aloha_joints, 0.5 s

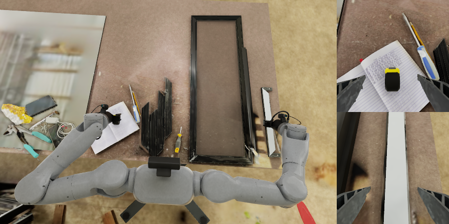R joints 3 5 -29 -71 72 30 29, 370 -612 33, 51 2 -86, 2 -100 -1, 71. L joints 26 16 -19 -137 -132 43 47, 322 319 135, 45 0 -90, 0 -100 0, 82. Camera 35 -16 1202, 29 2 -96, 6 -100 0
[0.447, 0.274, -0.336, -2.398, -2.299, 0.745, 0.812, 0.99, 0.059, 0.087, -0.498, -1.239, 1.260, 0.529, 0.509, 0.86]

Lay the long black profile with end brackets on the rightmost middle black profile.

[0.447, 0.274, -0.336, -2.398, -2.299, 0.745, 0.812, 1.00, 0.025, 0.011, -0.549, -1.175, 1.323, 0.470, 0.490, 0.32]
